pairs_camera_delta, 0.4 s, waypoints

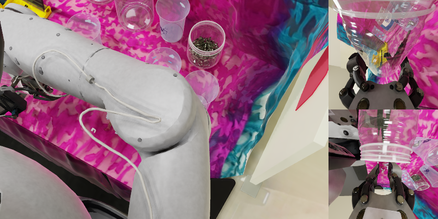R -256 -59 853, -4 23 97, 41 -88 23, 23. L -367 -95 921, 40 -83 39, 50 55 67, 98. Camera 946, 0 -32 -95

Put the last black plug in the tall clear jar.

R: position x=+43 y=+15 z=-41 rotation rx=-0.2 ry=+0.1 rz=-0.1 grip=+1 | L: position x=+0 y=+0 z=+0 rotation rx=+0.0 ry=+0.1 rz=+0.0 grip=-41
